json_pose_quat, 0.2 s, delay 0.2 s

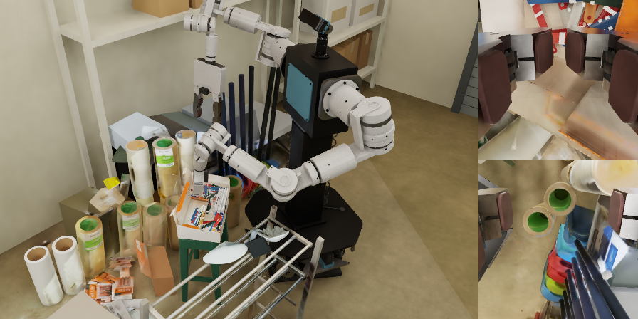R 377 -329 717, 10 0 -99, 52 -85 5, 101. L 503 -106 503, -8 -58 -81, 33 75 -57, 23. Camera 882 1464 1756, -29 -77 -56, -94 35 0
{"right": {"position": [0.377, -0.329, 0.717], "rotation": [0.015, 0.961, 0.273, 0.048], "gripper": 0.101}, "left": {"position": [0.503, -0.106, 0.503], "rotation": [0.013, 0.170, 0.937, -0.306], "gripper": 0.023}}

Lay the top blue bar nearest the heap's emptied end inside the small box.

{"right": {"position": [0.378, -0.329, 0.716], "rotation": [0.015, 0.961, 0.274, 0.048]}, "left": {"position": [0.486, -0.089, 0.557], "rotation": [0.015, 0.170, 0.942, -0.289]}}
